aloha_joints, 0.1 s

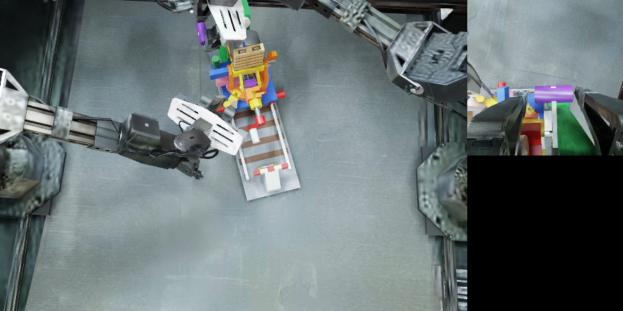R joints -32 39 -44 22 76 -51, 247 80 167, -15 45 -88, 95 30 0, 50. L joints 0 13 25 65 45 71, 143 29 87, 65 -35 -68, -47 -88 1, 12. Camera -184 7 948, 25 1 -97, 5 -100 1
[0.002, 0.231, 0.439, 1.134, 0.789, 1.239, 0.19, -0.560, 0.677, -0.762, 0.388, 1.319, -0.882, 0.77]

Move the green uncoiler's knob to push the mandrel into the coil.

[0.002, 0.231, 0.439, 1.134, 0.789, 1.239, 0.14, -0.561, 0.684, -0.813, 0.390, 1.346, -0.864, 0.77]
